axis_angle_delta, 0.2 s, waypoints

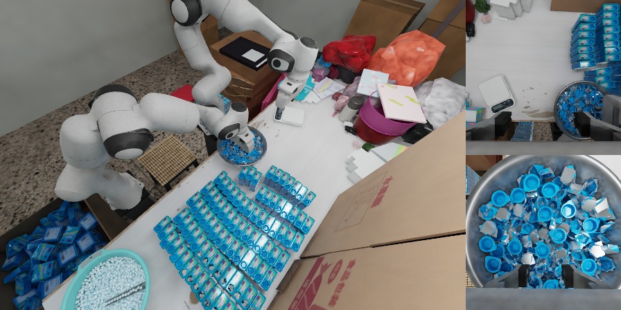R 251 249 136, -1 0 -100, 100 -3 -1, 42. L 360 491 341, -1 -2 -100, 2 -100 2, 78. Camera 623 -193 957, -36 39 -85, 74 68 0

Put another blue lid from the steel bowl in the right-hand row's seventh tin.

right position: -0.1 0.5 -0.5; rotation: -0.26 -0.94 0.21 0.2; gripper: 4.1
left position: 0.0 0.0 0.1
